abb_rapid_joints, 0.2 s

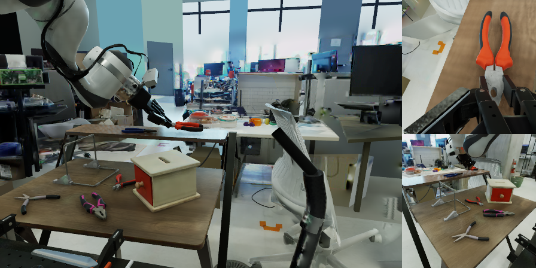R joints 11 55 -8 -69 -52 138 -64, 852 -29 168, 44 -57 -69, -89 -37 -26, 25. Camera -56 -398 373, 94 25 -25, 26 -97 0
MoveAbsJ [10.7,55.2,-8.2,-68.6,-51.7,138.0,-63.6], vmax, fine, tool0;
g_MoveTo 24.7;

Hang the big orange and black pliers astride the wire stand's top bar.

MoveAbsJ [15.6,41.0,-10.4,-84.4,-52.1,142.0,-37.9], vmax, fine, tool0;
g_MoveTo 0.1;
